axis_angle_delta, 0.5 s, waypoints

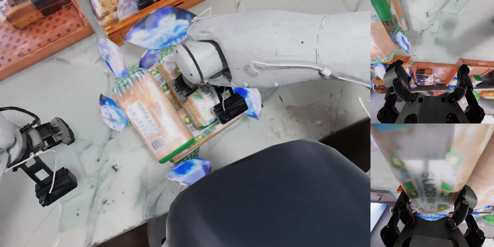R 391 -93 319, 8 -1 -100, -14 99 -2, 113. L 376 280 385, 5 -2 -100, -17 98 -2, 120. Camera 193 28 1072, 15 -7 -99, -41 -91 0

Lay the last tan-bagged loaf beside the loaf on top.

right position: -0.1 0.0 -0.4; rotation: -0.25 0.94 -0.25 0.2; gripper: 12.0
left position: 0.0 0.0 0.0; rotation: 0.82 0.20 0.54 0.1; gripper: 12.0
